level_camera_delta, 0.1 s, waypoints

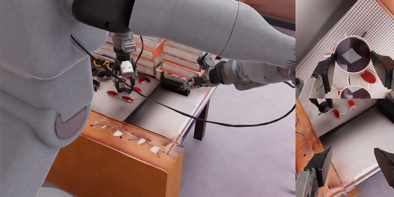R 132 681 900, -50 69 52, 83 23 51, 60. L -84 791 1030, -1 100 -1, -95 -1 -31, 48. Camera 864, 0 63 78, 100 -1 0

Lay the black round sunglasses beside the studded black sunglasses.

R500501500500500500500 L440500515500473500489
